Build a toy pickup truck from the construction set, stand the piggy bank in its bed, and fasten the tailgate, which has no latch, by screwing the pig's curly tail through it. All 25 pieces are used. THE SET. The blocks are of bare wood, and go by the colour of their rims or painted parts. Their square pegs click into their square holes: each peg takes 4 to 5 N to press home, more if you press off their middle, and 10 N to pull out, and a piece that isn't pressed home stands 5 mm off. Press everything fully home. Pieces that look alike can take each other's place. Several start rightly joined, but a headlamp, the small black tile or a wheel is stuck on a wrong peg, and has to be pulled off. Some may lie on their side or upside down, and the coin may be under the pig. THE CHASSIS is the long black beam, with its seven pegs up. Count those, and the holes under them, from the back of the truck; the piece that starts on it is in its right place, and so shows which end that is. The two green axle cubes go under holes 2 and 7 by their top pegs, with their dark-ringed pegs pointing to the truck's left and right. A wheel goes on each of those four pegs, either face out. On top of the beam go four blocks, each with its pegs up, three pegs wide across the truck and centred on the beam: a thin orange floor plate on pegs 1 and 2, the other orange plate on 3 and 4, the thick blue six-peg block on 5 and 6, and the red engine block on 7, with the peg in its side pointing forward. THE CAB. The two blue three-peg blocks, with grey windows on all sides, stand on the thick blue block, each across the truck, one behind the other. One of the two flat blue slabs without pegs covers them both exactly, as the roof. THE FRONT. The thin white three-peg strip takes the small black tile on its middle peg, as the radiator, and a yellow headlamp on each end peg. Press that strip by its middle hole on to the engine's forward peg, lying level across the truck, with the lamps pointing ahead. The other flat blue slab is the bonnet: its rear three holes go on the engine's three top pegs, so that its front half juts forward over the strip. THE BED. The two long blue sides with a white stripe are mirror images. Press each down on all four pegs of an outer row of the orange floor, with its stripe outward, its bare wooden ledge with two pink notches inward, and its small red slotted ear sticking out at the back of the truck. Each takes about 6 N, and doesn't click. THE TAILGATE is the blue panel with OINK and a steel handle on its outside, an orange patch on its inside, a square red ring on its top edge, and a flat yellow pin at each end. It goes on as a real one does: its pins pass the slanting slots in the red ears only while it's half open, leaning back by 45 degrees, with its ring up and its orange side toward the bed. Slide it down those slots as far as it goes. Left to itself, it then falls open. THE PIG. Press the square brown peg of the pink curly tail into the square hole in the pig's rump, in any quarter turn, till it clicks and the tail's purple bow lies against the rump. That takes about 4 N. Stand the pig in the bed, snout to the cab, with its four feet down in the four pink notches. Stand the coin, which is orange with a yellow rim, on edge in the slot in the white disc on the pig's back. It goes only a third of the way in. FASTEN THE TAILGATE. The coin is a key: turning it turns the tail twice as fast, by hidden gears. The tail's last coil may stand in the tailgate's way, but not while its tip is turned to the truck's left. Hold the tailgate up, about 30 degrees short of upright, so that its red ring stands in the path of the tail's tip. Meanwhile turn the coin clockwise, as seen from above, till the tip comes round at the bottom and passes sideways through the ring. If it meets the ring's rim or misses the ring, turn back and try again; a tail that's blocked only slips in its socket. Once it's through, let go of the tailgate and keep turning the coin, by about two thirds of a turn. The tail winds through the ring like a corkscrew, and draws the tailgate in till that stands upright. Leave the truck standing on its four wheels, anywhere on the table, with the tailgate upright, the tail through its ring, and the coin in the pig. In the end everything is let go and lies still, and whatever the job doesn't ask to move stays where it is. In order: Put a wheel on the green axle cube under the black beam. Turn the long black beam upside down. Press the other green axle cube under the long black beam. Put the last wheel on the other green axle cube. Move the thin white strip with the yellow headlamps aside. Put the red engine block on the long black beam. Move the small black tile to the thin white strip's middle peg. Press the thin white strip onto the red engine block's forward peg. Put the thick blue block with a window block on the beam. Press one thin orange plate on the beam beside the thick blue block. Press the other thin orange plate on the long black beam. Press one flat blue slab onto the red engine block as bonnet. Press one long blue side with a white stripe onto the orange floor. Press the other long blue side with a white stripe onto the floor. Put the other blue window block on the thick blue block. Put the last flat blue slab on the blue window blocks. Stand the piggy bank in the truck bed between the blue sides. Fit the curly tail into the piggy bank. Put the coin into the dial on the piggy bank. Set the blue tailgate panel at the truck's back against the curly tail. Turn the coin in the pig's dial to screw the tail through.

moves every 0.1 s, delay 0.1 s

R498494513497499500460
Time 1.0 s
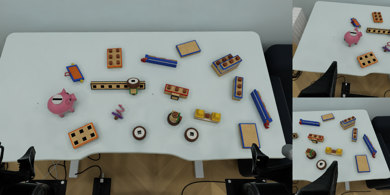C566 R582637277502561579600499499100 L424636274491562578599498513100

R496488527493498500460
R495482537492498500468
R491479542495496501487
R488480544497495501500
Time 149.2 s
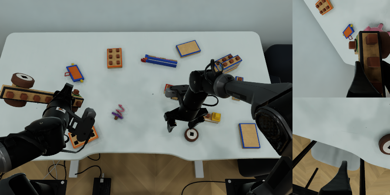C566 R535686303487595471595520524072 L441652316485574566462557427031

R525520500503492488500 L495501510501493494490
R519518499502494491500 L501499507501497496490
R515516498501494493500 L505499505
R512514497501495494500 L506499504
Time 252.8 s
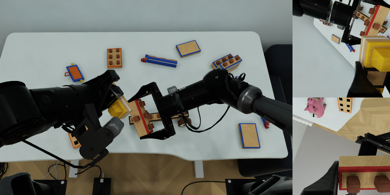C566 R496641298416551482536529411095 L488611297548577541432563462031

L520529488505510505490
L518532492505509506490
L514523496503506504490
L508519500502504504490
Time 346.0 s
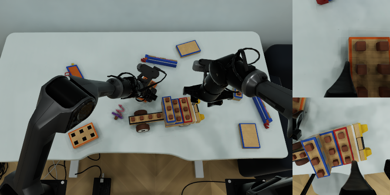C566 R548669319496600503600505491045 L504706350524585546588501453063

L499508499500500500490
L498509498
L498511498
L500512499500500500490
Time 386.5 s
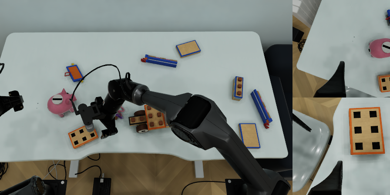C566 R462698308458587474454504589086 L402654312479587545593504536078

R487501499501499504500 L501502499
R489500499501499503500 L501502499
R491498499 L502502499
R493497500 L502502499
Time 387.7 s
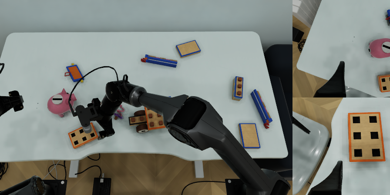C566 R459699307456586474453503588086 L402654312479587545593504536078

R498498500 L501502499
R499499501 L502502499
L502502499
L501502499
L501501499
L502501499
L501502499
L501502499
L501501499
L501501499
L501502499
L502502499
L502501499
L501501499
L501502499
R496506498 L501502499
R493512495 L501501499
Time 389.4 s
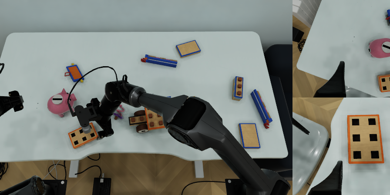C566 R458699308456586475453502588086 L402654312479587545593504536078

R494512495 L502502499
R494514493 L501502499
R494513494 L501502499
R494512495 L502502499
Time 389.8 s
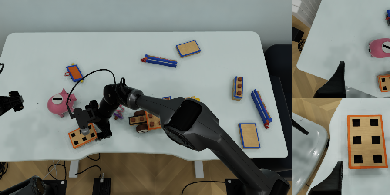C566 R456703307455586475453501588086 L402654312479587545593504536078

R496509495 L501502499
R496508495 L501501499
R496508496 L501501499
R495509496 L502502499
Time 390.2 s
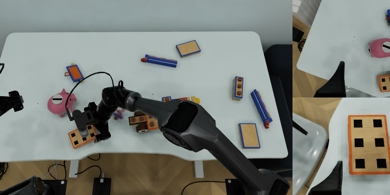C566 R455705306455586475452501588086 L402654312479587545593504536078

R496510495 L501502499
R496510495 L501501499
R498507496 L501501499
R499504497 L502502499
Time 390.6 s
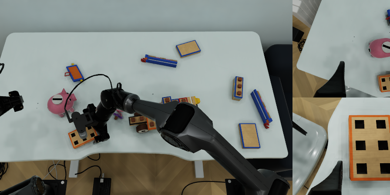C566 R454707305455586475452501588086 L402654312479587545593503536078

R499502497 L502501499
R499502498 L501501499
R500502498 L501502499
R500503497 L502502499
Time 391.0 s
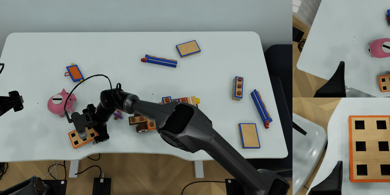C566 R453708305455586475452500588086 L402654312479587545593504536078

R500503497 L502502499
R500503497 L501502499
R501503497 L501502499
R501503497 L501501500
R500502497 L501501500
R501502497 L501501500
R501502497 L501501500
R501502497 L501502499
R501503497 L501501500
R501503497
R501503497
R501502497
R501502497
R501502497
R501503497
R501503497
R501503497
R501503497
R501502497
R501502497
R501502498
R501502499
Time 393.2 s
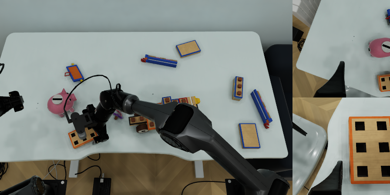C566 R453708305455586475452501588086 L402654312479587545593503536078

R501502499500500499460
R501502499500500499460
R501502499500500499460
R501502499500500500460
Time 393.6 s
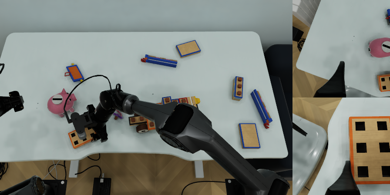C566 R453708305455586475453501588063 L402654312479587545593503536078

R501502499500500500460
R501502499500500499460
R502502499
R502502499
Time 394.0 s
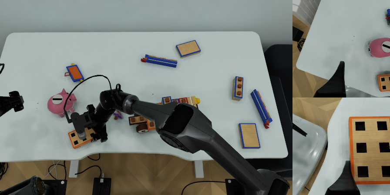C566 R453708305455586475453501588063 L402654312479587545593503536078

R502502499
R502502499
R502502499
R502502499
R502502499
R501502499
R501502499
R501501499
hold
R501501500
R501502500
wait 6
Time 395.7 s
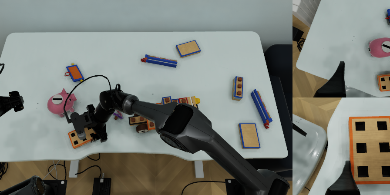C566 R453708305455586475453501588063 L402654312479587545593503536078

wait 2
R501486501499502500490
R502471502497504500490
R502471502497504500490
R502460505495509502490
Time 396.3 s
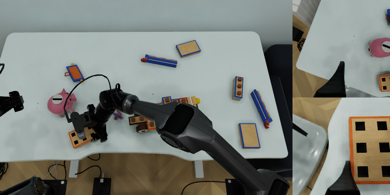C566 R454705304456586475455503589063 L402654312479587545593503536078

R502453507493513503490
R503457508493513503490
R503453509491515504490
R505450509490517504490
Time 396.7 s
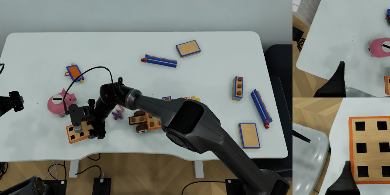C566 R454695306453585476465507593063 L402654312479587545593503536078

R505460507491514504490
R505457507491515504490
R507454507489517505490
R510449507487520505490
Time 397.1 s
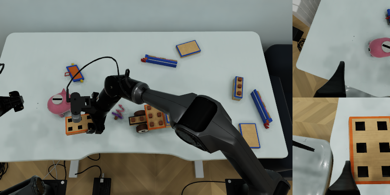C566 R456684307447582476482517597063 L402654312479587545593503536078

R511445509487521506490
R512445508486521506490
R512447507486521506490
R514448506486520506490 L508498506502507503483
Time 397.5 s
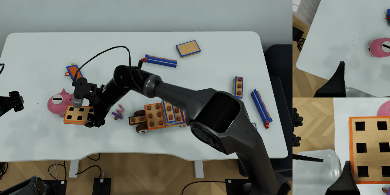C566 R460671308440577478501528596063 L402654312479587545593503536078

R515449505486520507490 L516495513505514506483
R516450504486520507490 L522493517507519508491
R517451504485520507490 L523491519510521510500
R517452503485519507490 L524489518511522510500
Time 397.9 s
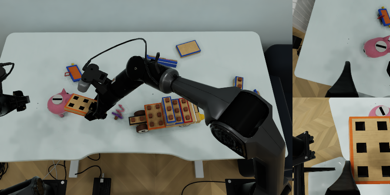C566 R464658309433572480520543588063 L407653315483585550597506524062

R518453502485519508490 L525488517511522510500
R519454501485519508490 L527487516511521510500
R520455500485519508490 L528487515512520509500
R520456499484519508490 L529486513512520509500
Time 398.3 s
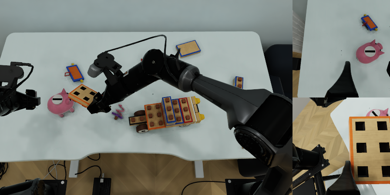C566 R470646308426565483534557574063 L415651320488578561599514501062

R521457499484518509490 L529485512512521510500
R521458498484518509490 L530485511513520510500
R522459498485518509490 L530484510514520509500
R522460497484517509490 L531484508514520509500
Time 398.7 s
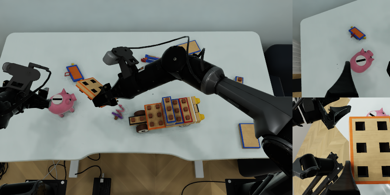C566 R477633307419557488544573553063 L426647323498569572595524480062

R522462496484517509490 L531483506514521510500
R522464495484517510490 L533483504515519508500
R523465494484517510490 L533482503515519508500
R523466493484516510490 L533481501515518507500
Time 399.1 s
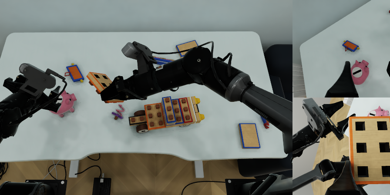C566 R483624305414550494546583531063 L436644324510560580586536463062

R523466494484517510490 L533481500516519508500
R523468493484516511490 L533481498516519508500
R523469493484516511490 L534480496517519508500
R523472492484516512490 L533479494517519507500
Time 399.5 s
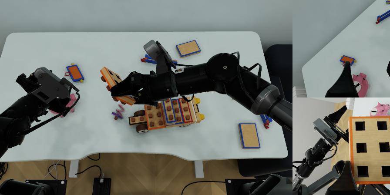C566 R490616302409542500542591507063 L447639324523549584574548452062

R524473492483515512490 L533479492518519507500
R524474492483515512490 L533478490518518507500
R523475491483514512490 L533478488519518506500
R516481494489510509490 L533477486519518505500
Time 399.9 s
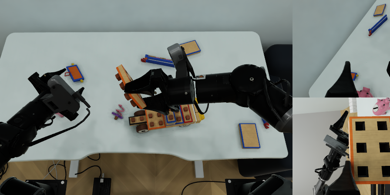C566 R497609299406534508532593483063 L457634321537538585559561447062

R509487498495506506490 L533477484519517504500
R504490501499503504490 L531476482519516503500
R503492501500503503490 L530476481520516502500
R503492501501502503490 L528475479520515502500
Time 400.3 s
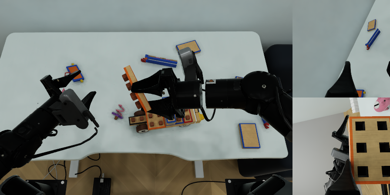C566 R499608298406532509529593477063 L467629316552525582544574449062

R503492501501502503490 L528475477520515501500
R502492501501502503490 L526474475520515500500
R502492502501502503490 L525475474520515499500
R502492502501502503490 L523475474520514499500
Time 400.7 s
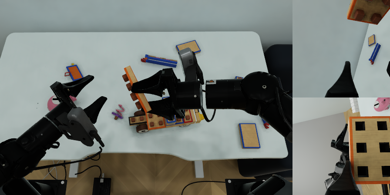C566 R499608298406531509529593476063 L476622310565511575535583457062

R502492501502502503490 L520477476519512499500
R502492501502502503490 L516480479517510499500
R502492501502501503490 L508485486511506498500
R502492501502501503490 L507487490508505497500
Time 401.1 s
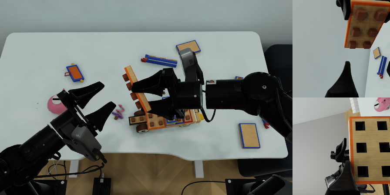C566 R499608298406531510528593476063 L482618304574500567529590467062

R502492501502501502490 L508488491508505497500
R502492501502501502490 L510488490508505497500
R502492501502501502490 L509489490507505497500
R502492501502501502490 L508492492506504498500
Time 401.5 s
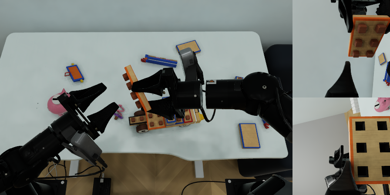C566 R499608298405531510528593476063 L484614302577494564530591472062

R502492501502501502490 L507494494505503498500
R502492501502501502490 L508494493506503499500
R502492501502501502490 L507493494506503499500
R502493501 L504495496504502499500
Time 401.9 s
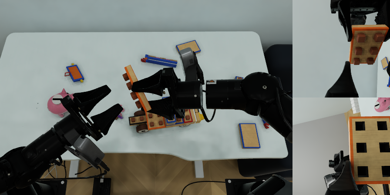C566 R499607298405531511528593476063 L487613300579491560529593476062

R502494501 L501496497502501498500
R501496501 L501496497502501498500
R500496501 L501496497
R500497500 L501496498
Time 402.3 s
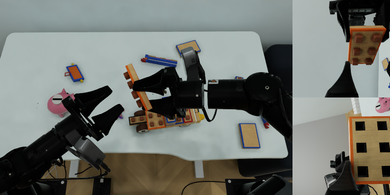C566 R500607298405530511527593477063 L487612300579491560529593476062

R500497500 L500497498
R500497500 L500497498
R500497500 L500497498
R500497500 L500497498
R500498500 L500497498
R500498501 L500497498
R500498501 L500497498
L500497498
L500497498
L500498498
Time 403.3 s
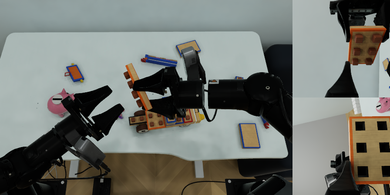C566 R500606298405530512527594477063 L487612300579489560530593477062

L501499498
hold
hold
hold
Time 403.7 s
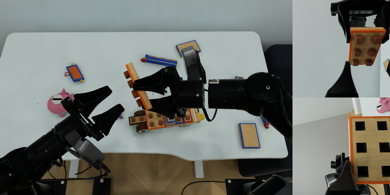C566 R500606299405529512526594477063 L488612299580489560530593477062

hold
hold
hold
hold
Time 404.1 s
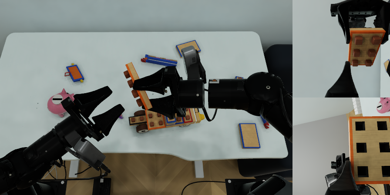C566 R500606299405529512526594477063 L488611299580488559530593478062

L506501504
L512503508499501501500
L511501507
L512496508
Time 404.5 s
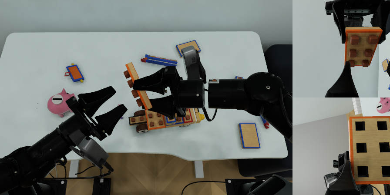C566 R500606299405529512526594477063 L490614300580491559528593475062

L512494508
L512493508
L509493505
L508494505
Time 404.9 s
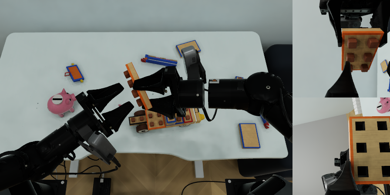C566 R500606299405529512526594477063 L494615303580493559527593474062

L508493504
L509493505
L509493505501501498500
L508493506
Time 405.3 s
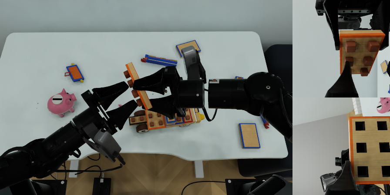C566 R500606299405529512526594477063 L496615304580492559527593475062

L506493504
R499500498 L504493502
R498500496 L503493501
R498500496 L503493501
